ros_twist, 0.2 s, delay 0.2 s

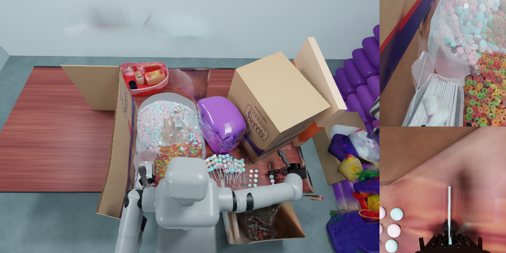R 288 -616 21, 22 21 -95, 2 -98 -21, 3. L 211 276 107, 67 22 -71, 30 -95 0, 70. Camera -140 4 1467, 48 -1 -87, 1 -100 2

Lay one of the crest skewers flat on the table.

right_twist: {linear: {x: -0.002, y: -0.001, z: 0.003}, angular: {x: 0.00, y: 0.00, z: 0.00}}
right_gripper: {position: 0.001}
left_twist: {linear: {x: 0.000, y: 0.000, z: 0.000}, angular: {x: 0.00, y: 0.00, z: 0.00}}
left_gripper: {position: 0.070}
